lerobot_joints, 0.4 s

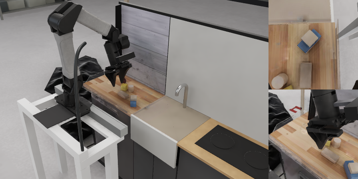R joints -1 85 51 -55 27 90, 235 -43 73, 0 -45 -89, -100 3 -1, 47. Camera -515 -940 714, 60 62 -50, 72 -69 0
{"j1.pos": -1.5, "j2.pos": 85.2, "j3.pos": 50.6, "j4.pos": -54.9, "j5.pos": 26.7, "j6.pos": 90.1, "grip.pos": 63}

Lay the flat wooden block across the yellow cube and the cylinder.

{"j1.pos": -1.6, "j2.pos": 87.2, "j3.pos": 50.4, "j4.pos": -55.5, "j5.pos": 26.8, "j6.pos": 91.7, "grip.pos": 63}
